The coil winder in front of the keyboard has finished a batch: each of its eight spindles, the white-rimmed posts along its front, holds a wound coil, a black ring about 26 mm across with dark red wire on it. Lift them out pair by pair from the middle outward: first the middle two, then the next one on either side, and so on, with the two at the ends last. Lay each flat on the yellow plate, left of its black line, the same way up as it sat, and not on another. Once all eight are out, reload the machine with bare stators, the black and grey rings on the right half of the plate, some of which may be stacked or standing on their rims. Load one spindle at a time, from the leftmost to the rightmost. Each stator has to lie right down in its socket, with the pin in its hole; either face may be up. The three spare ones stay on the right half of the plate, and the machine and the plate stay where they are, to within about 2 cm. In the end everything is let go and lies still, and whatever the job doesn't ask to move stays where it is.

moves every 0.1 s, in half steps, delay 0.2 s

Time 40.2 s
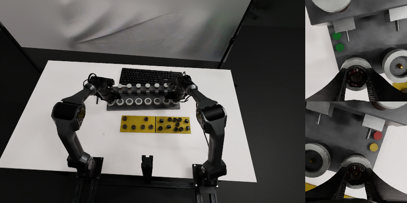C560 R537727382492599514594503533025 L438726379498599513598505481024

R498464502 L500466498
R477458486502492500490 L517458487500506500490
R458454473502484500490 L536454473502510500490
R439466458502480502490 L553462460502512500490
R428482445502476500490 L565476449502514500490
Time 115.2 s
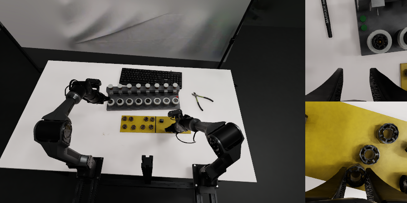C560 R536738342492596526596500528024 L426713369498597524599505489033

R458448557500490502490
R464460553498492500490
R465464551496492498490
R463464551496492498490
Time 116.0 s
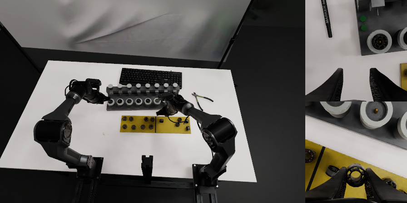C560 R521723362488596527592501538024 L426713369498597524599505489033

R465484551496492500490
R469494546496492500490
R473500540496494500490
R478500532496496500490
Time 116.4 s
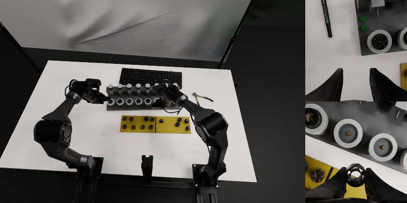C560 R514721373487596526590501543024 L426713369498597524599505489033

R486498523
R489502517498498500490
R491506513
R493506511
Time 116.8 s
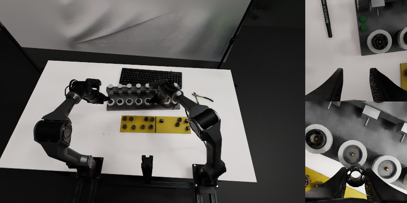C560 R511721378487596525589501545024 L426713369498597524599505489033

R493506509498498500490
R493504509
R493504509
R492504507
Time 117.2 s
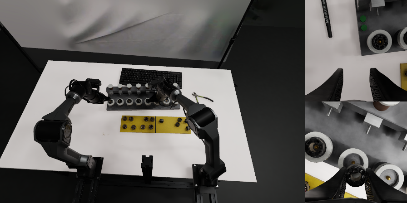C560 R510723380487596525589501545024 L426713369498597524599505489033

R496502502
hold
R500496496
R500494496
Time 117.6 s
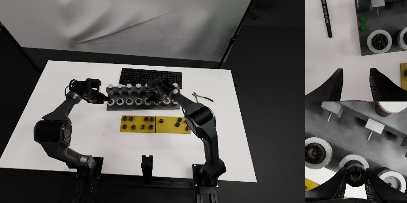C560 R509725382487596525589501545024 L426713369498597524599505489033

R500494496
R500494496
R500496498
R500496498
R500496500
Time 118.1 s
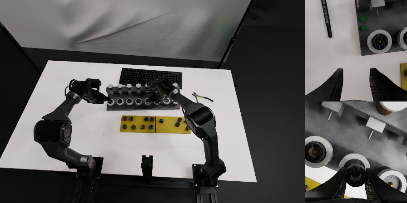C560 R509725381487596524589501546024 L426713369498597524599505489033

R500496500
R500496500
hold
hold
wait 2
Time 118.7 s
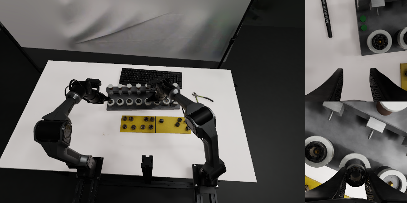C560 R509724381486596524589501546024 L426713369498597524599505489033

hold
R498502502500498502490
R496502506
R498502506
R498504506
R500510504
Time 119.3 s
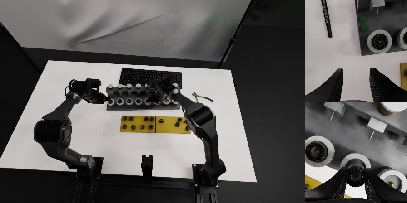C560 R508724381486596524589502546024 L426713369498597524599505489033

R498514504
R498520504
R498526504500500498490
R498524502
R500520502
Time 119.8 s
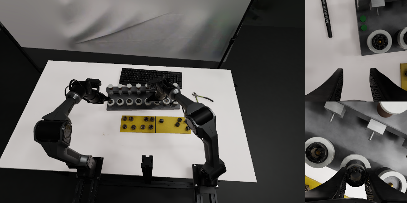C560 R508724381485596524589502546024 L426713369498597524599505489033

R498516502500500500514
R498514502500500500509
R498510502
R500506502
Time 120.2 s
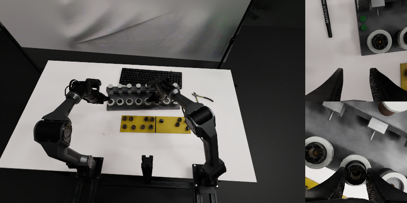C560 R508725381486596524589502546034 L426713369498597524599505489033

R500484500
R500464498
R520462477500504500500
R541466455500508500500
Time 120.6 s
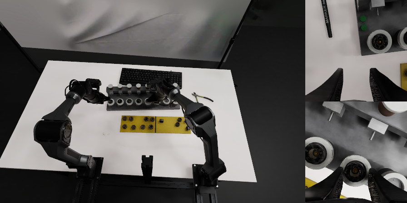C560 R508724381486596523589502546033 L426713369498597524599505489033

R554492442500512500500
R558514442502514500500
R556526446502512500500
R540518467504508500500
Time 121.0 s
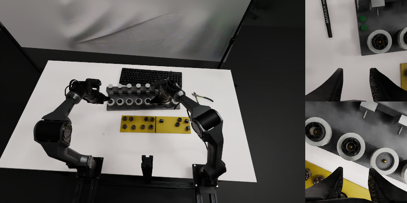C560 R515721372487596523591502542033 L426713369498597524599505489033

R538522469504508500500
R542528465506508500500
R549538454504510500500
R536526471504508500500
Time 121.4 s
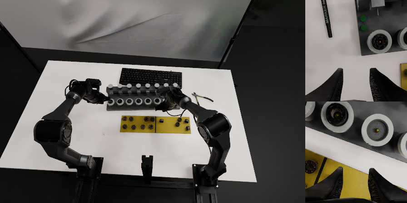C560 R523725364488596524593502538033 L426713369498597524599505489033

R536526471504508500500
R540528467504508502500
R543532461504508500500
R536528467504508500500
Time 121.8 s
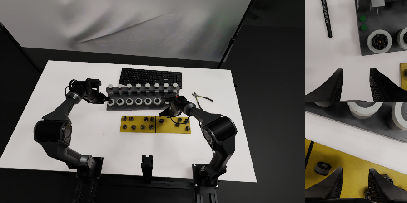C560 R529730357489596525594502533033 L426713369498597524599505489033

R530522476504506500500
R525516480504504500500
R523512482
R519510485504502500500
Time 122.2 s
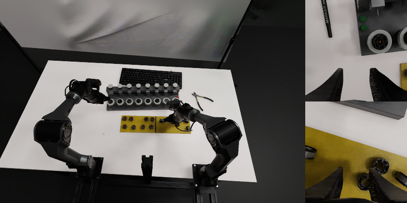C560 R535734351491596525596502529033 L426713369498597524599505489033

R515508489
R513506491
R513506491502502500500
R513506491
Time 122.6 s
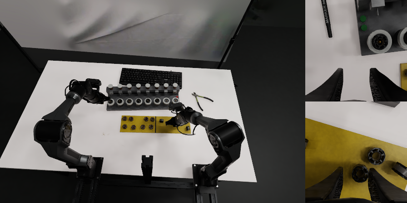C560 R537736348491596526596502528033 L426713369498597524599505489033

R513508491
R510506495
R506504500
hold
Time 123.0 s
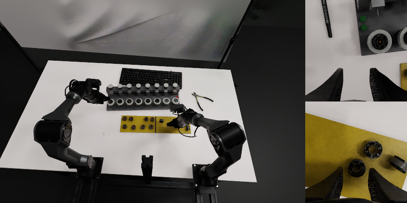C560 R539737346491596526596502527033 L426713369498597524599505489033

hold
hold
hold
hold
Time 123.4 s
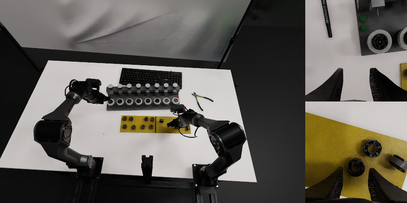C560 R539737347491596526596502527033 L426713369498597524599505489033

hold
hold
hold
R498510504500502500504
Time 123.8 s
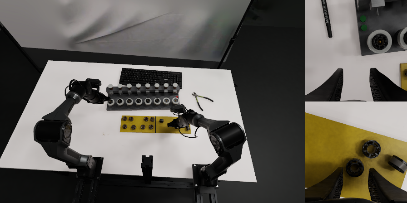C560 R540737347491596527596501528033 L426713369498597524599505489033

R497518508
R496532506
R498544502496500498500
R498534500
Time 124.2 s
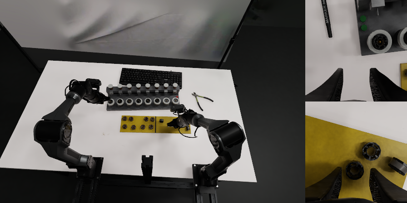C560 R539739348491596528596501527037 L426713369498597524599505489033

R500520498
R500510498
R500506498
R500506498
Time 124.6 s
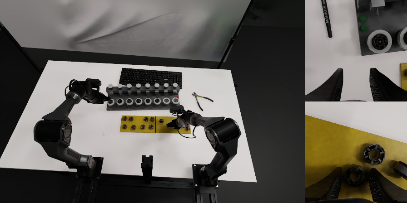C560 R539742348491596527596501527037 L426713369498597524599505489033

R500506498
R500504498498498500476
R498500500500498500476
R498498500500500500488
R498494500500500500489
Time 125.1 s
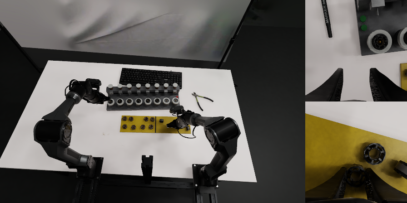C560 R539743348492596526596501527025 L426713369498597524599505489033

R498476500500500502489
R498456500
R488436523500498500490
R479424546500496500490
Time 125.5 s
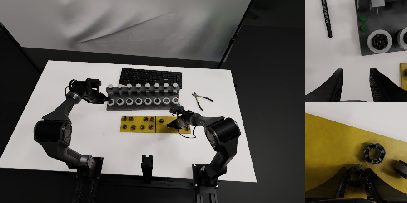C560 R539741348491596526596501528025 L426713369498597524599505489033

R469420566500494500490
R463420577500492500490
R465434573498494500490
R468448564496494500490
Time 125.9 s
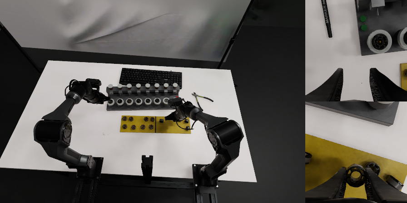C560 R534728359490596528595501531025 L426713369498597524599505489033

R474462552496494500490
R475476550496496500490
R477488548496496500490
R479494544
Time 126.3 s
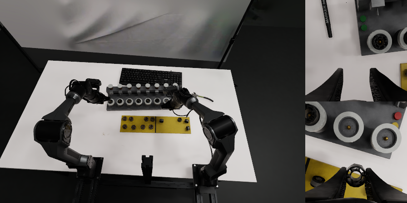C560 R529721370489596527594501534025 L426713369498597524599505489033

R482496535498496500490
R488496525
R489500519
R491502515
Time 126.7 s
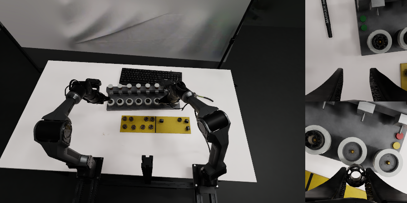C560 R525721377489596526594501535025 L426713369498597524599505489033

R493504513
R493504511
R493504511
R493504511
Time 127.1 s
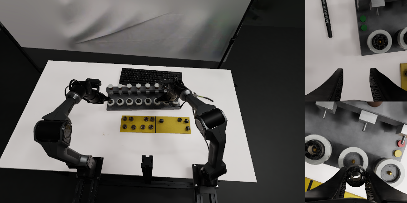C560 R524723380489596526593501536025 L426713369498597524599505489033

R493502509
R496498502
R498496500
R498494498
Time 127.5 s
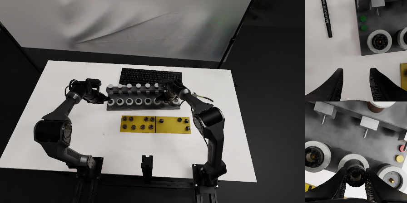C560 R523725382489596526593501536025 L426713369498597524599505489033

R498494498
R498494498
R498494496
R498494498
R498496498
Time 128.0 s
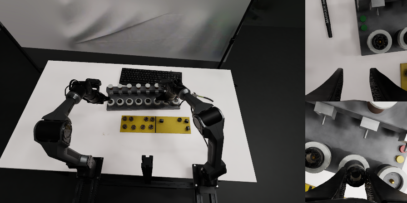C560 R523724382489596526594502535025 L426713369498597524599505489033

R498496500
hold
hold
R496500500500498500490
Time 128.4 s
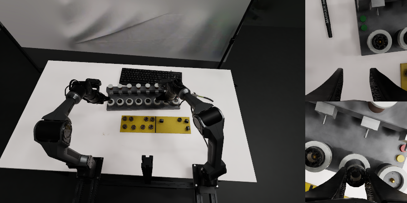C560 R523724382489596525593502536025 L426713369498597524599505489033

R492500501
R494500500
R494504498
R496510498
R498514498
R498520498
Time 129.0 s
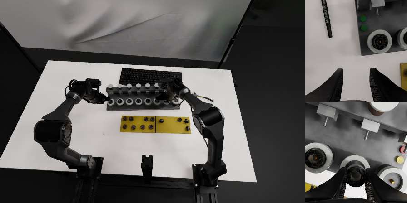C560 R523724382488596526593502536025 L426713369498597524599505489033

R498526498498500498490
R500522500
R502518502
R502510502500500500514
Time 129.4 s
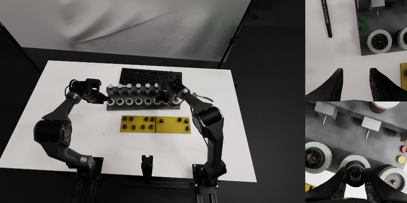C560 R523726382489596524593502536025 L426713369498597524599505489033

R500508502500500500509
R498504502
R498500502
R498480500
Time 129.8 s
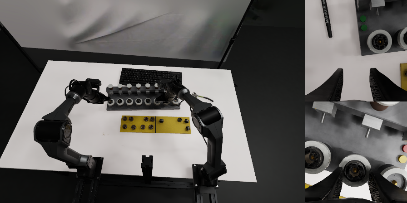C560 R523726382489596524593502536034 L426713369498597524599505489033

R500462500502498500500
R517462479502490500500
R531466460502484500500
R544494445502478500500
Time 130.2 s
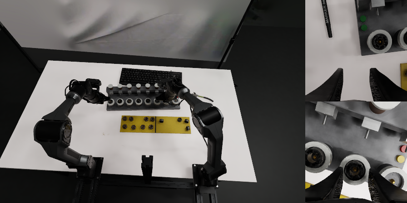C560 R523722381489596524593501538033 L426713369498597524599505489033

R550522440502476502500
R546534447504476502500
R543544451506476502500
R537546457506478502500
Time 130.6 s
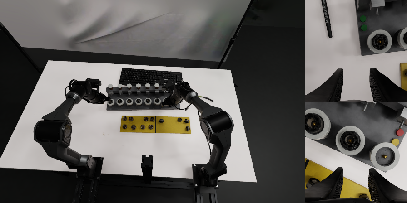C560 R531723370485597521587502549033 L426713369498597524599505489033

R532544466506480502500
R524534474506484502500
R523522478506488502500
R521516480506492502500
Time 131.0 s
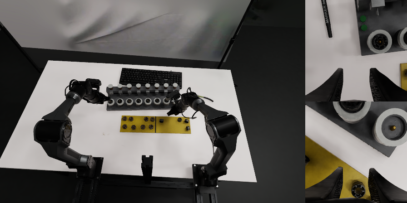C560 R537730363482596520580503560033 L426713369498597524599505489033

R519512483504494502500
R517510487
R515508489504496502500
R513508489
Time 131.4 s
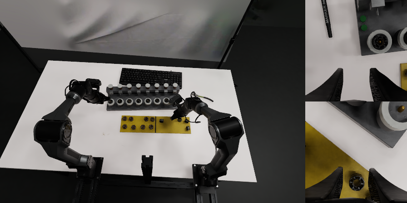C560 R540732359480596520577503563033 L426713369498597524599505489033

R513508489
R513508489502498500500
R511508491
R508504495
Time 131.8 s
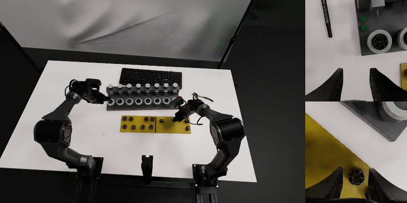C560 R541734357479596520576503565033 L426713369498597524599505489033

R506502498
R504502500
R504502500
R504502502
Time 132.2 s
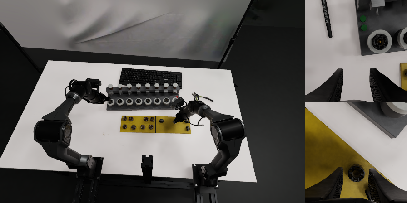C560 R542734356479596520575503566033 L426713369498597524599505489033

R504502500
hold
hold
hold
hold
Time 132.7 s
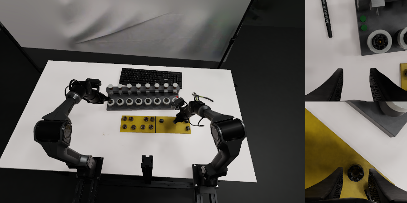C560 R542734356479596521576502565033 L426713369498597524599505489033

hold
R500508502500500500505
R500518504500500500505
R502530502496498498500
R504544496492498499500
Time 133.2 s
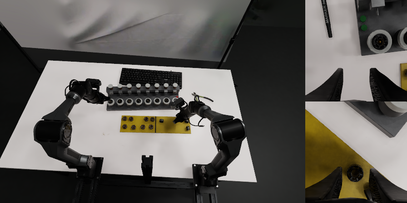C560 R542734357479595522576502565038 L426713369498597524599505489033

R503548492488500497500
R501546492490500497500
R500532496494500498500
R498518500
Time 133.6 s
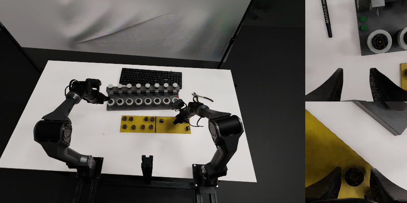C560 R543741356480596517576504565038 L426713369498597524599505489033

R496508502
R496506500
R498506500
R498504500
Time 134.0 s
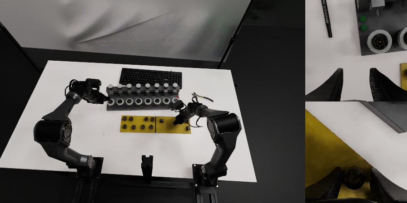C560 R543742356480596517576504565038 L426713369498597524599505489033

R498504500500500500475
R498502500500500500475
R498498500500500500487
R498496500500500500488
R498476502500500500488
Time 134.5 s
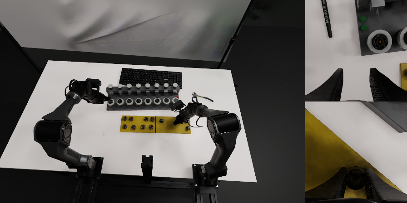C560 R543742356480596517576504565025 L426713369498597524599505489033

R496454502500500500488
R491424521502510500490
R491404541502520500490
R488400561502526500490
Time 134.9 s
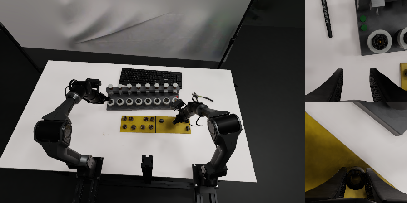C560 R542737358480596518577504564025 L426713369498597524599505489033

R487402571502528500490
R489434569500526498490
R492468559498520496490
R495492544496516496490
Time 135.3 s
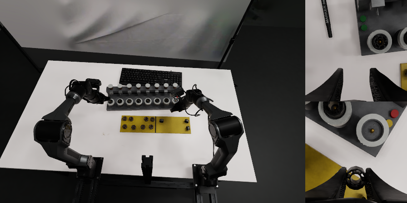C560 R539721371482595524586503552025 L426713369498597524599505489033

R496500534496512496490
R498498524498508498490
R499502518500506498490
R501506514
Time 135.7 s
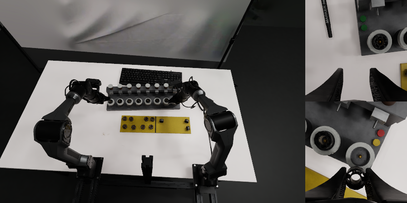C560 R537721379484596524589504545025 L426713369498597524599505489033

R501508514500504496490
R501506514
R499504516500504498490
R499504516
